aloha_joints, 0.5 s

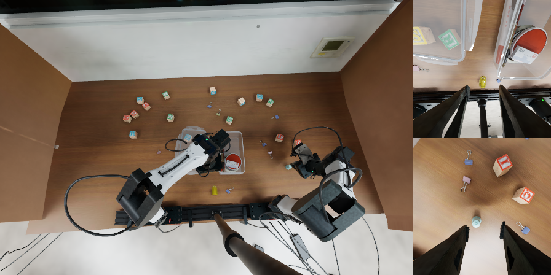R joints -52 80 42 -46 -24 -81, 199 -384 79, 37 18 -91, 52 -86 4, 48. L joints -48 96 69 -64 9 -51, 178 11 117, -14 -11 -99, 7 -99 10, 46. Camera 15 41 918, 36 -2 -93, -5 -100 0
[-0.835, 1.682, 1.205, -1.110, 0.164, -0.885, 0.48, -0.899, 1.390, 0.727, -0.794, -0.419, -1.415, 0.50]

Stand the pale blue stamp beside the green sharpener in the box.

[-0.852, 1.542, 1.080, -1.156, 0.283, -0.915, 0.48, -0.899, 1.464, 0.626, -0.664, -0.419, -1.414, 0.51]
